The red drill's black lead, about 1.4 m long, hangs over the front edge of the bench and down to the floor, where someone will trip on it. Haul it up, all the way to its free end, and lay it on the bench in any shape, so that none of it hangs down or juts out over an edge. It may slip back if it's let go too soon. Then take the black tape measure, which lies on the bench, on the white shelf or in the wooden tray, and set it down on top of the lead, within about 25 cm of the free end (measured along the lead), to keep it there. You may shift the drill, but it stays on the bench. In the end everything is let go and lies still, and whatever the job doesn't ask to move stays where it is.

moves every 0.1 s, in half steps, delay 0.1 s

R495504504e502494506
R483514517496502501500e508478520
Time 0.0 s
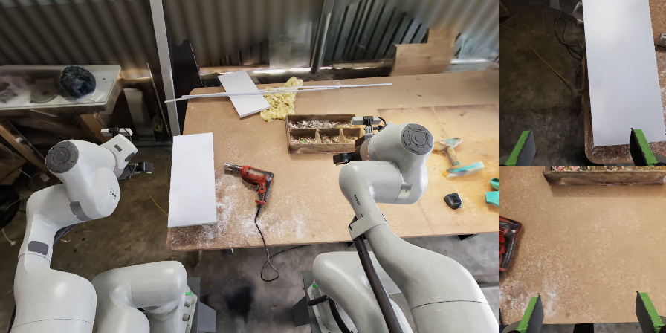C557 R579685375496589545600502505088e574639227 L399684367498588547600500505088e425638219

R462530534493504505500e518456545
R434550556488508507500e526428576
R402572573482510509500e531406610
R375594581478510509500e527390646
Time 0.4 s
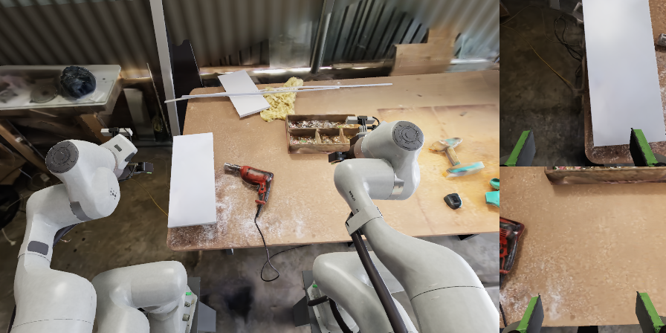C557 R573691380495590542600504503088e576633234 L399684367498588547600500505088e425638219

R352614584474512510500e518386676
R333630579472512511500e501392699
R319644565471512509500e482404716
R312656546471514507500e462424721
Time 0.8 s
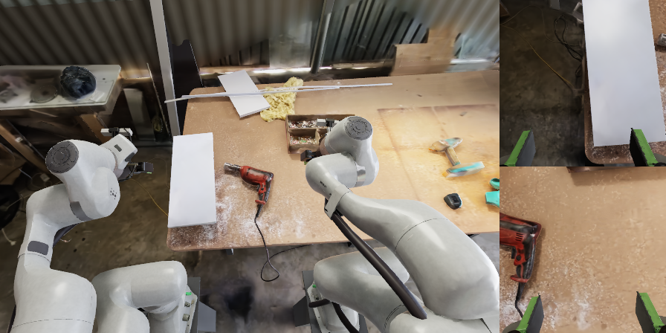C557 R550710389494595532600508497088e577620256 L399684367498588547600500505088e425638219

R314662524471514507500e445448715
R322662501472514507500e430470699
R340652486476512505500e425488676
R364632476478512504500e428502644
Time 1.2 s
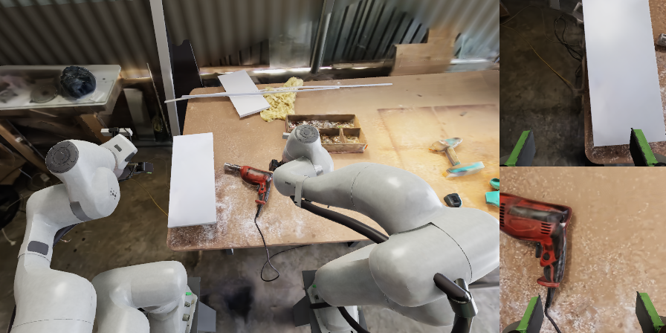C557 R522739388494598518599508491088e570613286 L399684367498588547600500505088e425638219

R391604474483510505500e438510610
R424566482489510504500e455510571
R455530494495508504500e476506537
R475504501497506503500
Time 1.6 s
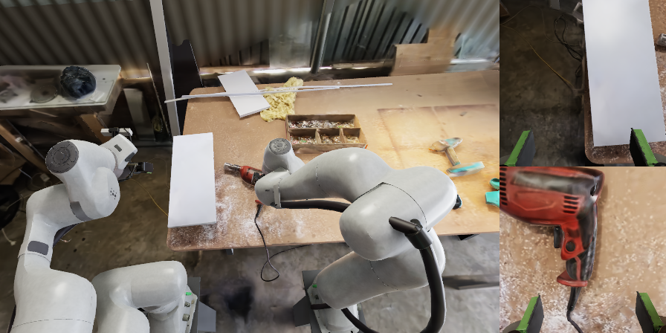C557 R512751385494599512599507488088e563613299 L399684367498588547600500505088e425638219

R484490504500506504500
R488486503500506504500
R490488502499506503500
R491488499
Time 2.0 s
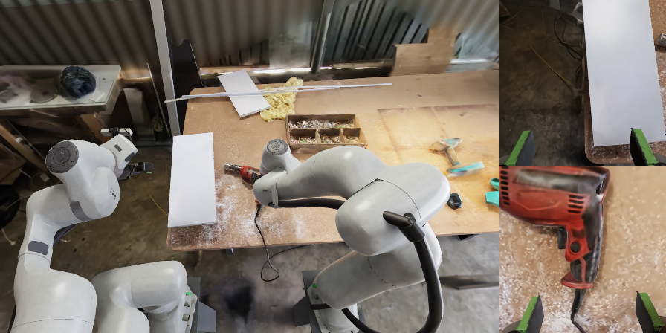C557 R511751386493599512599508487088e562614301 L399684367498588547600500505088e425638219

R493490498
R497492497
R501494497
R503496497
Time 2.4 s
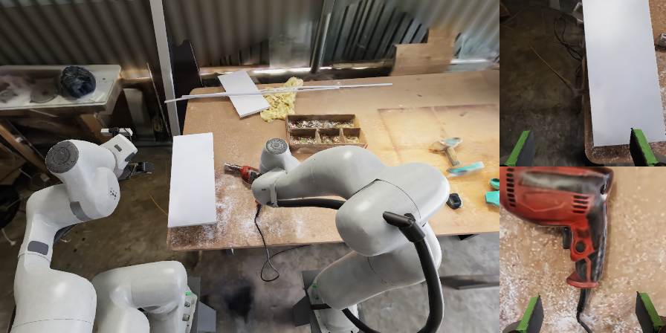C557 R509750386493599512599509486088e562614301 L399684367498588547600500505088e425638219

R503496497
R503496497
R501496497
hold
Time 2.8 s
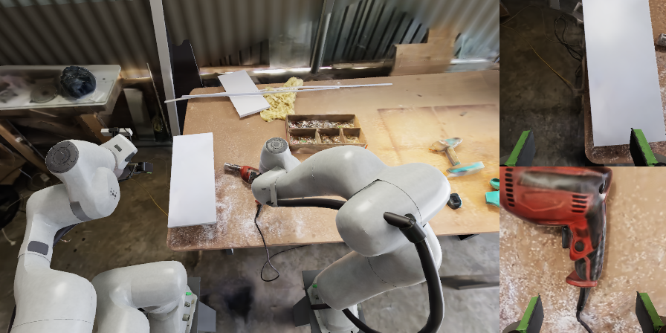C557 R510750386493599511599509486088e562614300 L399684367498588547600500505088e425638219

hold
hold
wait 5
R499526498501502502500
R495552498501504502500
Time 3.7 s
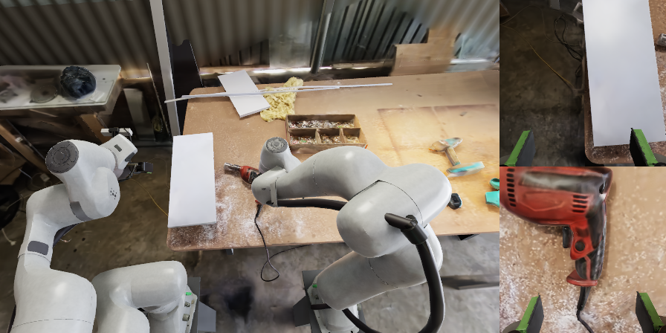C557 R510750385493599511599509485088e562614301 L399684367498588547600500505088e425638219

R489578500501508502500
R484598504501508502500
R484586508498506501500
R485580510500504500500
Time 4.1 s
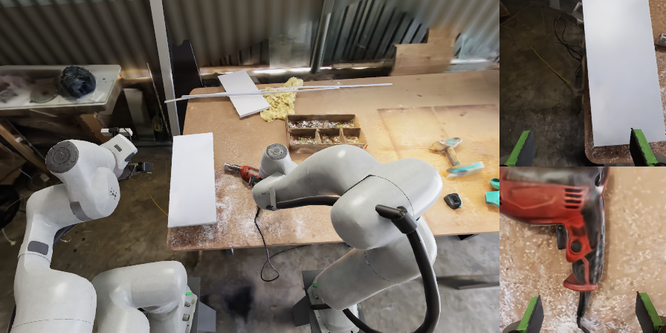C557 R509759384492599511598510481088e559615306 L399684367498588547600500505088e425638219

R484570515
R483550517503502501500
R484544519
R487542520
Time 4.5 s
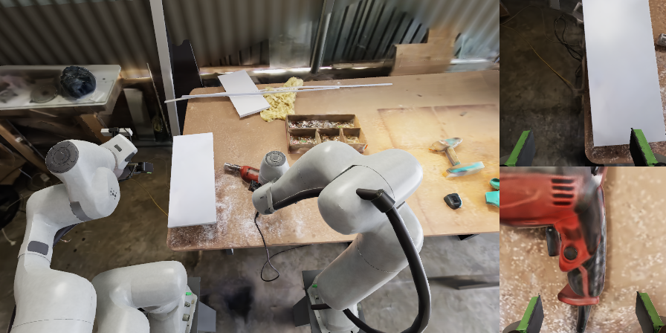C557 R509767383492599511597510478088e555618313 L399684367498588547600500505088e425638219

R487542520
R488542520
R488540520
R489538521
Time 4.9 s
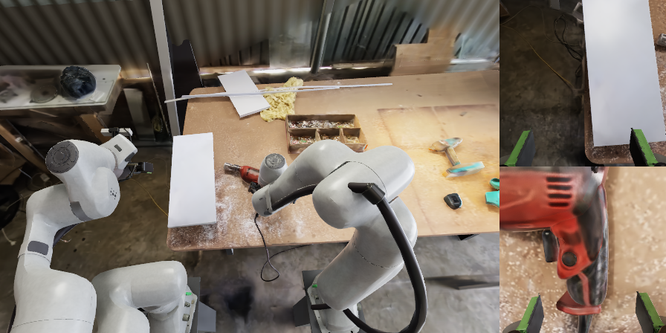C557 R508770383492599511597510477088e553619316 L399684367498588547600500505088e425638219

R489536521
R488536520
R490532519
R490528517502496499472
